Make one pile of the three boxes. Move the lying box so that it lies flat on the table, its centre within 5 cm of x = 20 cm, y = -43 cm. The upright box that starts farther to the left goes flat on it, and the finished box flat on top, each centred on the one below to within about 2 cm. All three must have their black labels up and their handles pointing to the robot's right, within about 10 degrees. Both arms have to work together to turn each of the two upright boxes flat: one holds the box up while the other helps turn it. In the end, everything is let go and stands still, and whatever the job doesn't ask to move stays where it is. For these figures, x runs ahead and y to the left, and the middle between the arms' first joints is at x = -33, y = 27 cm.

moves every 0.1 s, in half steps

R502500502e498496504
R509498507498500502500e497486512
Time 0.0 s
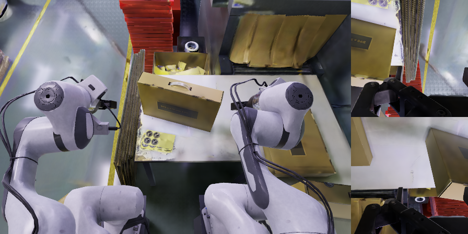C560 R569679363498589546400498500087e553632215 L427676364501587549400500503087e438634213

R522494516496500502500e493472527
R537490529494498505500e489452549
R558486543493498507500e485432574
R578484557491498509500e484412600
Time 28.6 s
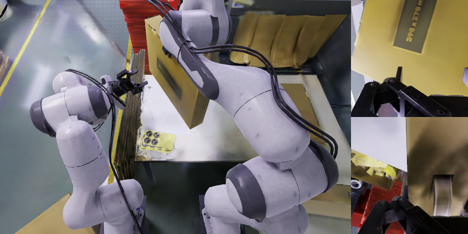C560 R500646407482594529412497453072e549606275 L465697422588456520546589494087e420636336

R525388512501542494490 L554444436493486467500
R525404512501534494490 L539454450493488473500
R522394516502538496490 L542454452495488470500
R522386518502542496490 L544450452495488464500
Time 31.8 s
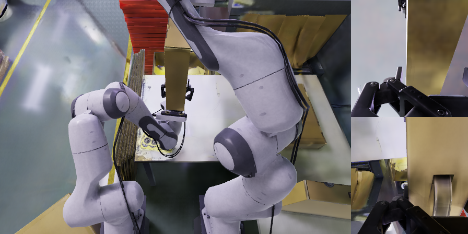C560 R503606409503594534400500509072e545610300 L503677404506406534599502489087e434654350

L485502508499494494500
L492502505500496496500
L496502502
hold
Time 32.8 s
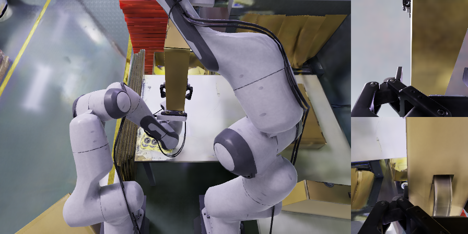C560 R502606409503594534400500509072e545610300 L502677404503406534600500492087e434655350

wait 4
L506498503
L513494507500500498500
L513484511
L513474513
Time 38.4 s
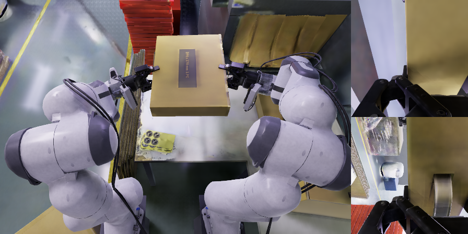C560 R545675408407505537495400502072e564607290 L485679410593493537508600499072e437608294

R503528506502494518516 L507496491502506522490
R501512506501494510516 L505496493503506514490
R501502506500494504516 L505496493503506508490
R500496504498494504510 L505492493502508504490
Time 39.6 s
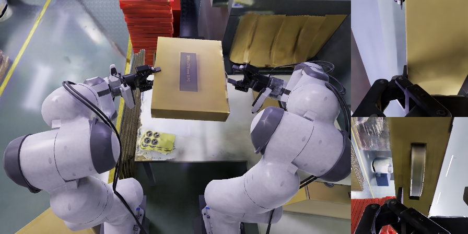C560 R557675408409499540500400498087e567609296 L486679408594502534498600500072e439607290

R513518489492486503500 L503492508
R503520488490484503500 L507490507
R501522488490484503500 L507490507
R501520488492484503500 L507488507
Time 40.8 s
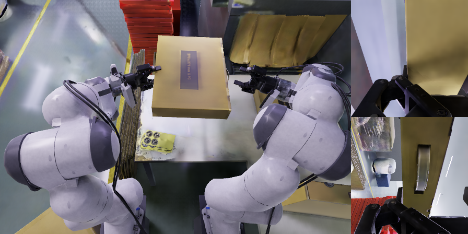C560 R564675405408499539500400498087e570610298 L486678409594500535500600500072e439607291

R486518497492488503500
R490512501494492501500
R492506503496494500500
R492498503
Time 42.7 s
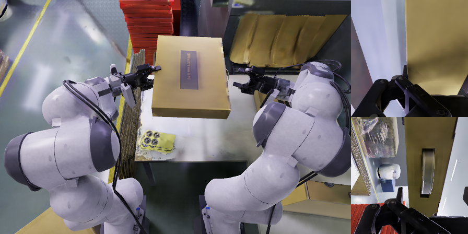C560 R565677404407503537498400503087e569610298 L486678409594500535500600500072e439607291

R557480450488534477500 L510506499
R566472437485540473500 L522510498
R566470431485542471500 L548522499
R564468432487542473500 L570532499500498502490
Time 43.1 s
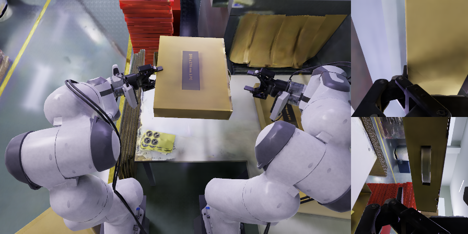C560 R574675399415518550486402511087e566607283 L488679409594499534501600501072e439607291

R545476443490534479500 L568534499
R537482450490530483500 L576540501499496506490
R534490457490528483500 L581542502499496508490
R538494460488528481500 L587546504499496508490
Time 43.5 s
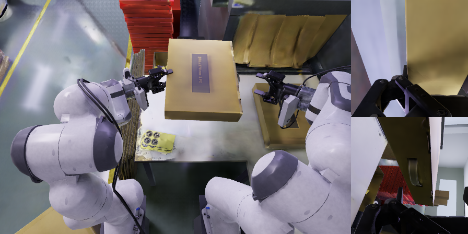C560 R582671391428530562477405520087e559607264 L500683409594499534501600501072e441607293

R527498469490522485500 L568538501499496508490
R529494467490522485500 L570540501499496508490
R533494467490524483500 L573542503499496508490
R541494462488526481500 L583546502499496508490
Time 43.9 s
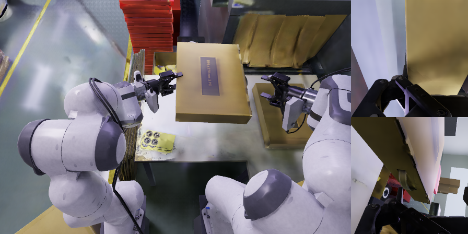C560 R587670386438539568472408527087e553608255 L511688408594500535500600501072e442608296

R533494469492522485500 L568538501499498508490
R533492467492522485500 L575538503499498508490
R537494466490524485500 L577538507501498508490
R543496462488526481500 L588540512501498508490
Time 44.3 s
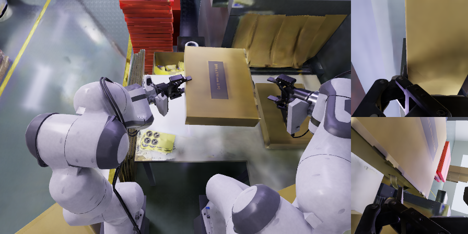C560 R592668382447545572469411532087e548610249 L520692407593501536499600500072e443609298

R533496469490522485500 L573534511501498508490
R533494469490522485500 L577536511501498508490
R537494466490524483500 L581538510501498508490
R543496464488526481500 L591542509501498508490
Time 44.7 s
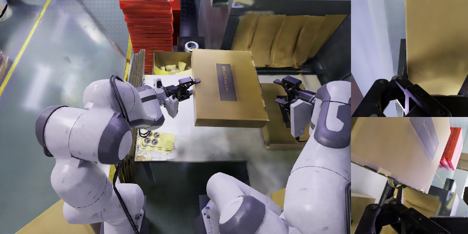C560 R598666377461553576465416541087e540614243 L532697407593502537498600500072e445611304

R533498469490522485500 L577536509501500508490
R535496468490522485500 L581538506501500508490
R539496466488524483500 L583540508501500508490
R546496461486526481500 L593544509501498510490
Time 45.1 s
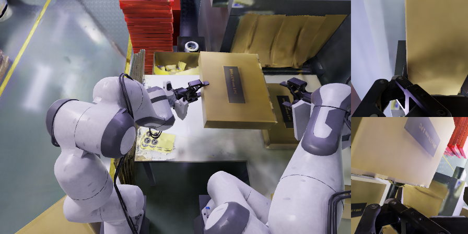C560 R604664372474559577463420548087e533617241 L542702408593503537497600500072e447613309

R535498470489522485500 L579536506501500510490
R537500464489522487500 L585538504501500510490
R542504458487522487500 L587540504501500510490
R550506451485524485500 L595544505501500510490
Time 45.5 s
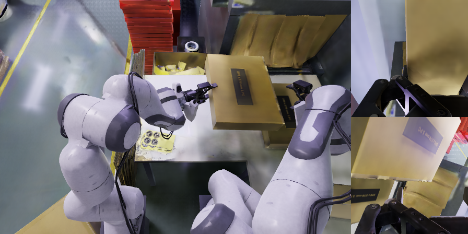C560 R609663367486564575463426556087e527619240 L553706408592504538495600500072e450616315

R540504460487520487500 L581538502501502508490
R542508454485520489500 L587538502501502508490
R545514445481520490500 L591538501501502508490
R554518434479522490500 L601540502501500510490
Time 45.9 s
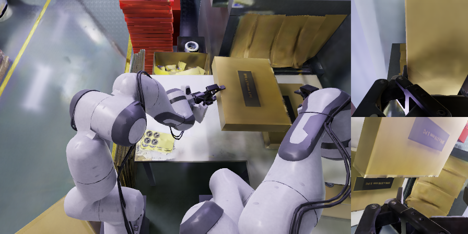C560 R616663359497570571465432565087e521621242 L563711408592505539495600499072e454621321

R541516448483518494500 L586534498501502510490
R541518442482518496500 L592532497501502510490
R540520434478516498500 L594530497503502510490
R547524423474518499500 L604530498503502510490
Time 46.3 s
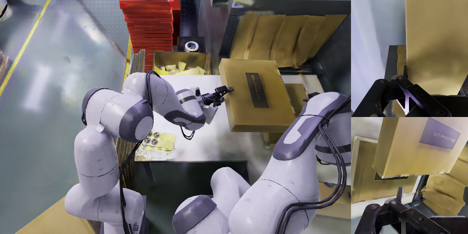C560 R622664352506575566469438572087e517622244 L573714408592506539494600499072e458625325

R536518438480514500500 L588526496503504508490
R540514438478516500500 L594526495501504508490
R544514433476516498500 L596528495501504508490
R551514425474518499500 L606530496503502510490
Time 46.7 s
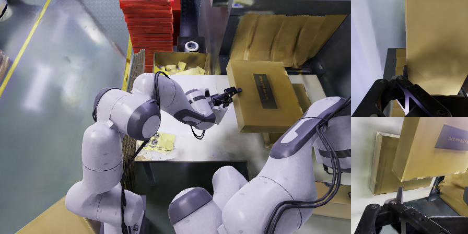C560 R629668340514581556475448581087e513623248 L586716409592505539495600499072e463630329

R541510442480514500500 L590526493503502510490
R542510440478514500500 L596526493503504510490
R546512435476516500500 L598528495503504510490
R553514427474518501500 L606530496503504510490
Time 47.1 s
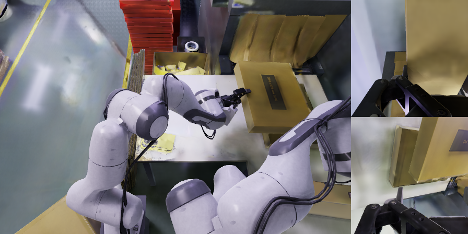C560 R635669330520586547481456588087e511622252 L598718409592506539495600499072e469636332

R545510443478514502500 L590528495503504510490
R549512441478514502500 L596530493503504510490
R552514437476514502500 L598530493503502510490
R559516428472518503500 L608532494503502510490
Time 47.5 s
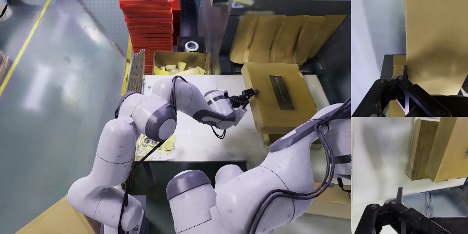C560 R641671320526589537487465593087e510621257 L609720409592506539495600498072e476643334

R551512443478514504500 L592528491505502510490
R553512443478514504500 L595530489505504510490
R556514436476516502500 L598532491505504510490
R563516428474518501500 L606534492505504510490
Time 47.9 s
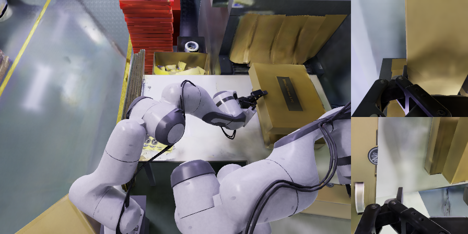C560 R646673311529592527494474596087e511620261 L619722409592506539495600498072e482650335

R555514442478514502500 L590530491505504510490
R559514442478516500500 L585536490503502510490
R564516438478516500500 L579542490503502510490
R569516429476518498500 L581548490503502510490e561596486
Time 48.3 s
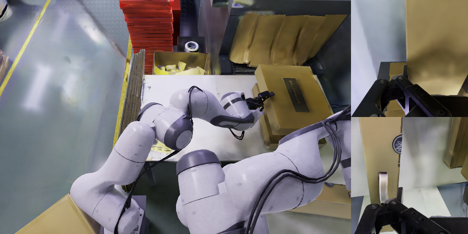C560 R653675300532594513503485599087e514617267 L630726409592506539494600498072e490660334

R559514444480514500500 L567540489503502510490e549582489
R559524444482512502500 L559544488503504508490
R559534444484512502500 L551546487505504510490
R560540440484512502500 L545548486507504509490
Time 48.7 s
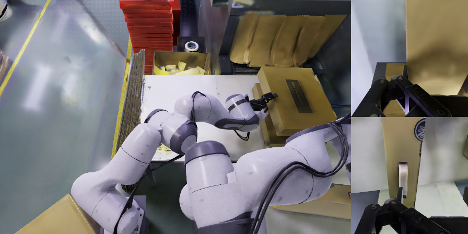C560 R659678290534594503510493599087e518615271 L636730410591506540495600497072e495669333

R550534455486510501500 L540540482507506509490
R543540464490506503500 L536534478507506509490
R536540472492504503500 L532526477507508511490
R532540475494502503500 L528522475507508511490
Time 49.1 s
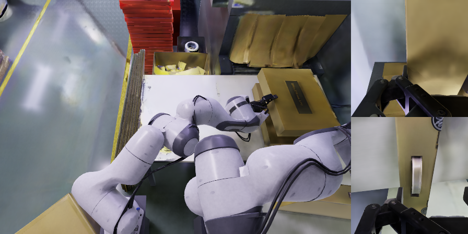C560 R664682285534594498513497599087e522612274 L638734411591506541495600497072e497675333

R528540475494502503500 L526518473507508511490
R524538480 L524518474505508510490
R522532482 L523516472505508510490
R519530484 L523516470505508512490
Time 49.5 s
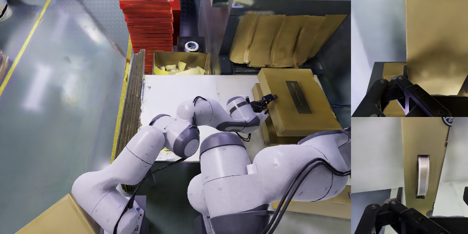C560 R666685282534594496514499599087e525611274 L638735412591505541495600497072e497676333

R517530486 L523514470505508512490
R517530486 L523514470505508512490
R517532486 L519510472505508508490
R515526487 L514508481503504506490
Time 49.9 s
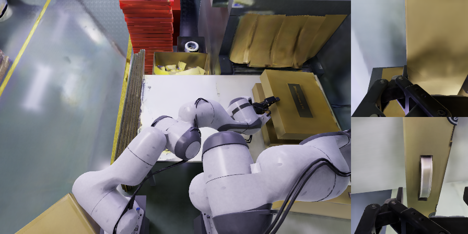C560 R667688281534594496515499599087e526611275 L641736408592508538491600500072e499677331

R513522489 L505504493
R511518491 L498502504
R511514491 L495500509
R511514491 L495500507
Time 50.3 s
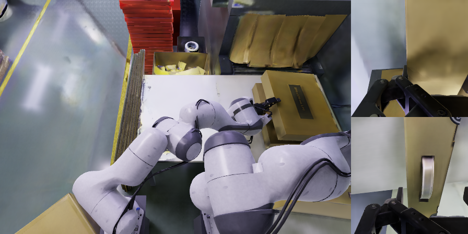C560 R667689281534594496515499599087e526611275 L641736408592509538490599500072e500678331

R509512491 L496500502
R508510495
R506504497
hold
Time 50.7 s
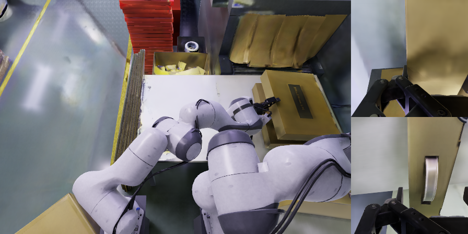C560 R668691280533594495514500599087e529610275 L641737408592509538490599500072e499678331

R502494500
R502494500
R502494500
R500494500
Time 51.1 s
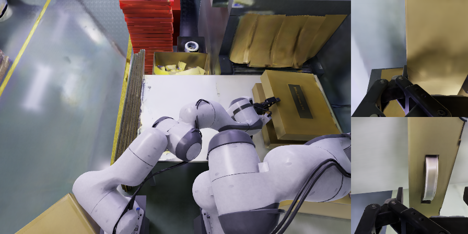C560 R668691280533594495514500599087e529610275 L641737408592509538490599500072e499678331

hold
hold
hold
hold
hold
